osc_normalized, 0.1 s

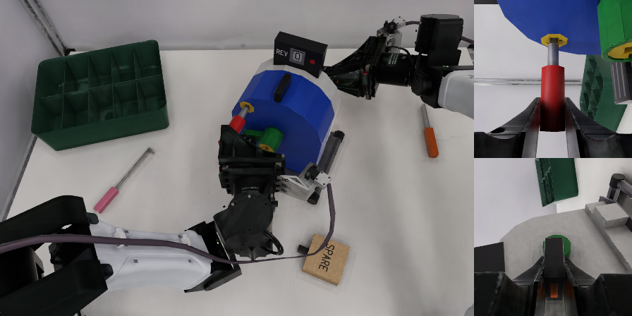R 487 -123 174, 38 89 -26, -10 -24 -97, 16. L 324 55 207, 100 2 1, 1 -2 -100, 22. Camera -3 6 703, 50 7 -86, 4 -100 -5

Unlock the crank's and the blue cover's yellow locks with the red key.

[0.000, 0.000, 0.000, 0.000, 0.000, 0.000, 0.91, 0.010, -0.004, -0.001, 0.000, 0.000, 0.000, 1.00]
